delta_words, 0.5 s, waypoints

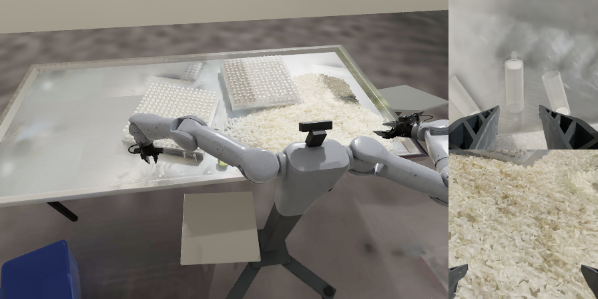R 801 900 817, -48 59 65, 80 -1 59, 82. L -363 1042 685, 2 99 -16, 100 -2 0, 30. Camera 1103, 1 80 60, 100 -1 0

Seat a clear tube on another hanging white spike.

L left 3 down 45 near 4 tipnear 3 ccw 1 tipleft 1 open 1
